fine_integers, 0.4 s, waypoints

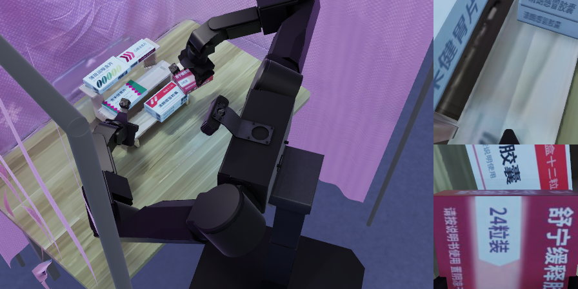R 422 -419 135, 21 -1 -98, 80 -56 18, 67. L 564 -202 55, -1 -69 -73, -100 1 0, 0. Base. Camera -31 743 1423, 18 -57 -80, -95 -31 0
42172,-41851,13477,26687,14045,2772,6743,56414,-20160,5477,17671,-17853,7021,0,0,0,0

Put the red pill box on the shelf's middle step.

47000,-40232,14851,25310,15427,3596,6431,56198,-19656,4791,17821,-17895,6875,0,0,0,-7
